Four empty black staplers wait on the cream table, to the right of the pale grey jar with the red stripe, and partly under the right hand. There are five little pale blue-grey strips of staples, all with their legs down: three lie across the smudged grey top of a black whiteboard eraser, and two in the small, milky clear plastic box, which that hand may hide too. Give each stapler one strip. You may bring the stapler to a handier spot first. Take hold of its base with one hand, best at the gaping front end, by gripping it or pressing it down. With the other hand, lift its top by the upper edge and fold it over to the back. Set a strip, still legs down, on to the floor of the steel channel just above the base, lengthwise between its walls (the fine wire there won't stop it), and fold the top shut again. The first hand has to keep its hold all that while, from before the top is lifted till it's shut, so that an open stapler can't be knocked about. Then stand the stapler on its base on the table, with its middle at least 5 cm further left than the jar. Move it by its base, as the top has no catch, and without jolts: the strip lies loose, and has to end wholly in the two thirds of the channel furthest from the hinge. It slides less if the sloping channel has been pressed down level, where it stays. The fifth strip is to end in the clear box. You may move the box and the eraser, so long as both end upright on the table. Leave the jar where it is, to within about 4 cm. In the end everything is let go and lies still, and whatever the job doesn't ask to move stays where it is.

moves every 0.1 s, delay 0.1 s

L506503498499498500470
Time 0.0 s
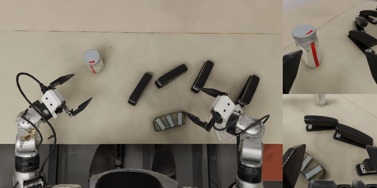C580 R543683275424544548555504583082e573670208 L462684285576524561561508421082e429680212

L512506495498496501470
L525510490496493502482
L532513487494490503500
L533513487494491503500
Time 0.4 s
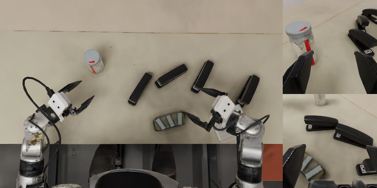C580 R543683275424544548555504583082e573670208 L466686284572526564565506425053e430681209

L534513486494491503500
L535515486494490503500
L536516484494489502500
L533515485494491502500
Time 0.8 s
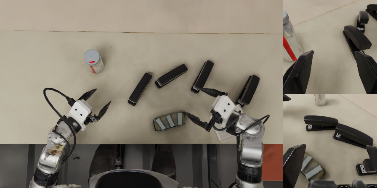C580 R543683275424544548555504583082e573670208 L477691280562533571575503434052e435685205

L529513486494493502500
L525511488495494502500
L521509490496495502500
L518507491498497501500
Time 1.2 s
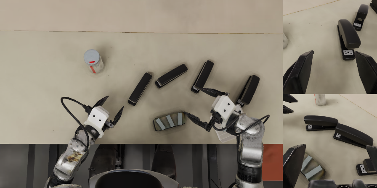C580 R543683275424544548555504583082e573670208 L487696276551540576583500444052e442689204

L515504492498498501500e504502501
L513503493e503501501
L514502493498500499500
L514502493498500498500
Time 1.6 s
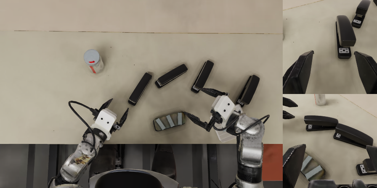C580 R543683275424544548555504583082e573670208 L490698274547542578585502448052e445690204

L513503493498499499500
L512502494499499500500
L509501495
L507501496
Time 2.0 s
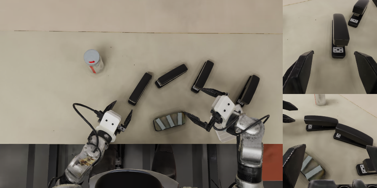C580 R543683275424544548555504583082e573670208 L493699273545543578587500450052e447691204

L505499497
L505499497
L505499497
L505499497
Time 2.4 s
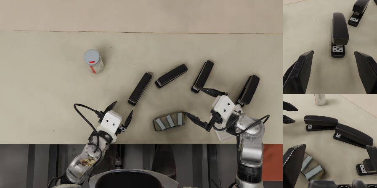C580 R543683275424544548555504583082e573670208 L493699273545544578587501450052e447691204

L504499498
L503499498
L501499499
hold
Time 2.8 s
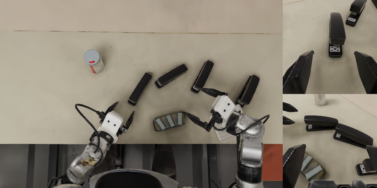C580 R543683275424544548555504583082e573670208 L494699272546544578586500449052e447691203

hold
hold
hold
L503504502500500500489
L505509505500500500489
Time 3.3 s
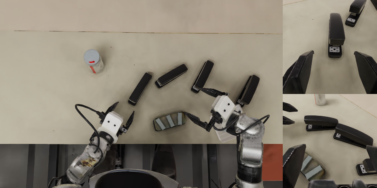C580 R543683275424544548555504583082e573670208 L494699272546543578586500449052e447691203

L508518512500500500494
L511525518
L512527519
L512526517
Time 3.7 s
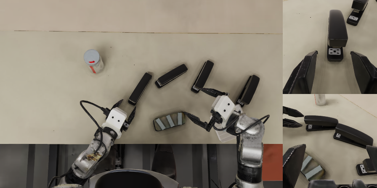C580 R543683275424544548555504583082e573670208 L497705276546543578586500450042e449692206

L508520513
L506515510
L503508506
L502503503
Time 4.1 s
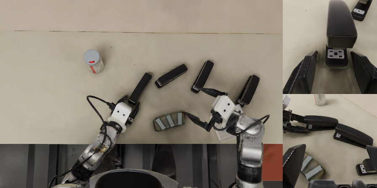C580 R543683275424544548555504583082e573670208 L500712280545544578586500450042e451693209

L500501502
hold
L501500501500500500460
L501500501500499500460
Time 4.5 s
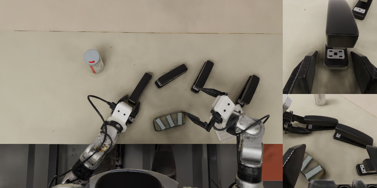C580 R543683275424544548555504583082e573670208 L500712281546544578586500450035e452693209

L500500501500499500472
L500500501500500500472
L500500501500500500472
hold
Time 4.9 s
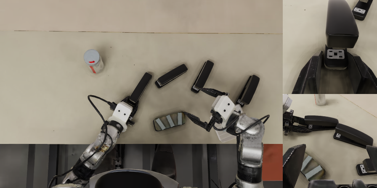C580 R543683275424544548555504583082e573670208 L500712281545544578587500450029e452693209

L499493501
L499486501500501500490
L495486506500506499490
L491487513501511498490
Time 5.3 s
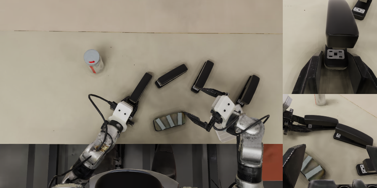C580 R543683275424544548555504583082e573670208 L500712281545545577586501449029e452693210

R494501500500498499463 L487490517501516498490
R488502499499496498463 L485494516500518498490
R474504498498490496477 L483495510500519497490
R465507497498486494495 L484493505501519496490
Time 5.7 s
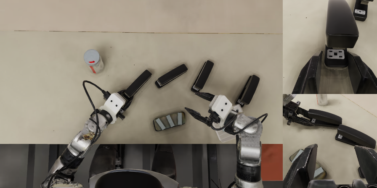C580 R540683275423545545552504585048e573670210 L496710285560546565573501432029e444690217

R472507497498489495500 L489492503501513496490
R472509496497489494500 L489490501502512496490
R467508496497487493500 L488490499502513497490
R470507497498488494500 L487491500503511498490
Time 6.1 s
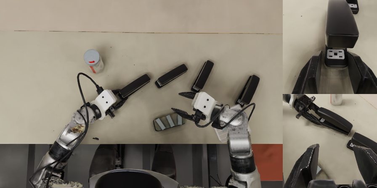C580 R528684275419550532539503592046e573669216 L492710284572546551559498419029e438687220

R469510495498488493500 L488490498503512497490
R465511496498487493500 L487489495502515497490
R469508496498488494500 L487490497502512497490
R469510495498488494500 L487489491503512497490
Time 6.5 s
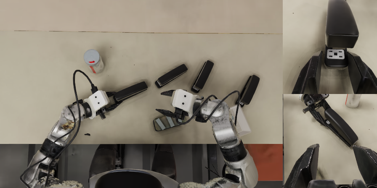C580 R516685274419556519524502597046e570669225 L488710281581546537543497410029e433683221

R466510495499486493500 L486490484503514497490
R469509497499488494500 L486490486503512498490
R470511497499488493500 L488491486503510497490
R469510497499488493500 L489492486502509497490
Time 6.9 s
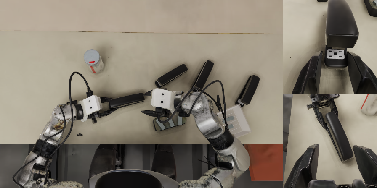C580 R505688273421561506509502600046e565669235 L484710274586545523527497404029e430681220

R471508497500488493500 L490492488502507498490
R476509498500490493500 L493495496503504498490
R479507499501491495500 L495498502503501498490
R481505499501493496500 L496500505503499498490
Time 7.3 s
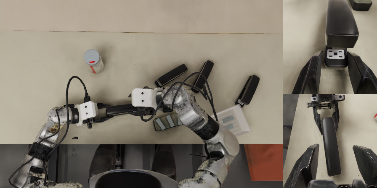C580 R495690272425566495495502600046e559669243 L482710269589544514518496402029e429680219

R485504500501494496500 L495501505
R487502500501495497500 L496500505
R490502501501496497500 L496500504
R491501501502496498500 L497499504
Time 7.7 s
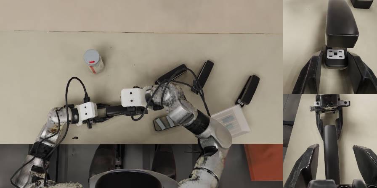C580 R490692272428569490488503599046e554668247 L482712269589543515518497402029e430680219

R491500501502496498500 L497499505
R490499501502496499500 L496500505
R490499501502496499500 L496500505
R493499501502497499500 L496500505
